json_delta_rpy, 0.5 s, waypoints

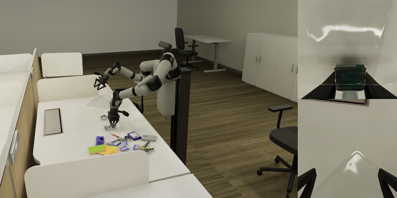R 502 -406 167, 72 13 -68, 17 -99 -1, 89. L 470 90 27, 13 1 -99, -3 100 1, 36. Base. Camera 769 1770 845, -30 -89 -34, -95 32 0

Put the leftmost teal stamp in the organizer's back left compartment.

{"right": {"position": {"x": 0.0, "y": 0.1, "z": -0.1}, "rotation": {"roll": 0.1, "pitch": 0.0, "yaw": 0.0}}, "left": {"position": {"x": 0.5, "y": -1.7, "z": -2.1}, "rotation": {"roll": -0.1, "pitch": 0.0, "yaw": -0.1}, "grip": 0.57}}
